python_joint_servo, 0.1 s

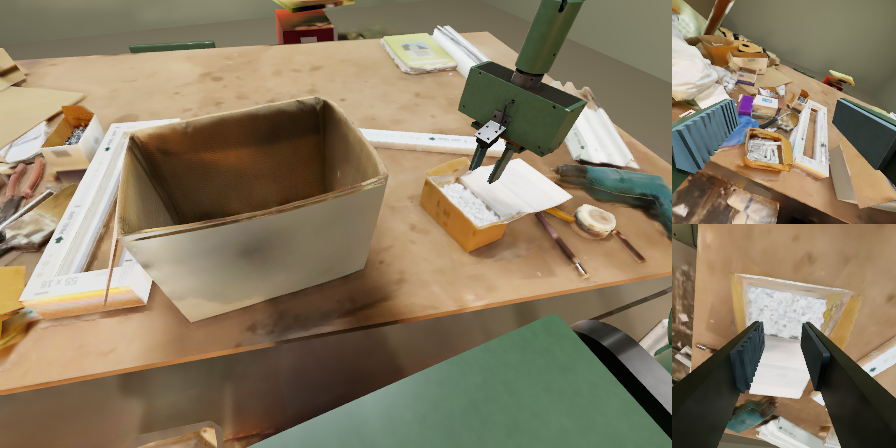R joints 38 39 -25 -104 114 90 -56, 448 -424 144, 0 0 -100, 98 22 0, 34. L joints -20 35 -66 -138 -88 123 -87, 419 472 391, 93 -1 -36, 11 -94 31, 86. Torso joints 522. Base. Head -21 49. Camera 135 -21 493, 61 -25 -75, -36 -93 1
right.servo_j([0.664, 0.673, -0.444, -1.808, 1.982, 1.577, -0.971])
right.gripper.move(0.034)
left.servo_j([-0.342, 0.614, -1.144, -2.417, -1.527, 2.148, -1.511])
left.gripper.move(0.086)
torso.move(0.522)
base.move(0.000, 0.000, 0.000)
head.move(-0.360, 0.849)

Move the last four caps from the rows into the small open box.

right.servo_j([0.728, 0.660, -0.424, -1.801, 2.026, 1.649, -0.978])
head.move(-0.360, 0.846)
